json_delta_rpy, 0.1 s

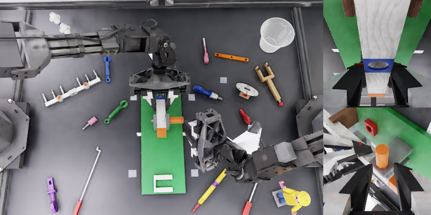R 2 -64 87, 62 48 -62, -70 -1 -71, 24. L 63 3 64, -50 0 -86, 3 -100 -1, 25. Camera -156 -7 800, 29 1 -96, -1 -100 -1

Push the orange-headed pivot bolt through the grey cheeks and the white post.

{"right": {"grip": 0.41}, "left": {"position": {"x": -0.2, "y": 0.5, "z": -0.5}, "rotation": {"roll": 0.2, "pitch": 0.1, "yaw": 0.1}, "grip": 0.55}}
